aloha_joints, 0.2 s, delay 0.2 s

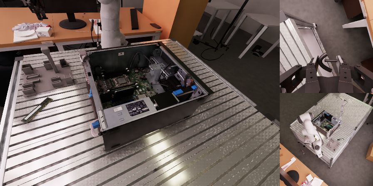R joints -71 -12 2 -153 0 142 -49, 147 -381 267, 0 0 -100, -91 -41 0, 38. Camera 709 443 585, -64 -16 -75, -37 92 12
[-1.233, -0.202, 0.031, -2.677, 0.008, 2.478, -0.852, 0.44]

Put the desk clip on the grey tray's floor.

[-1.050, -0.260, 0.160, -2.692, 0.063, 2.434, -0.703, 0.01]
